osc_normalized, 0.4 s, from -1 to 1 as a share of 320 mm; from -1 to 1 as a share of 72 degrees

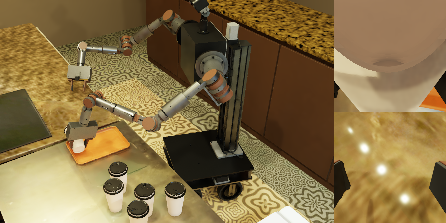R 807 -233 94, 23 66 -71, 95 -32 1, 72. L 830 316 76, 29 -10 -95, -93 -28 -26, 68. Base. Camera 734 1916 1338, -19 -80 -56, -97 23 0

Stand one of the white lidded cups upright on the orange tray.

[0.000, 0.000, 0.000, 0.000, 0.000, 0.000, -1.00, 0.002, 0.002, 0.070, -0.150, -0.032, 0.002, -0.81, 0.000, 0.000, 0.000]
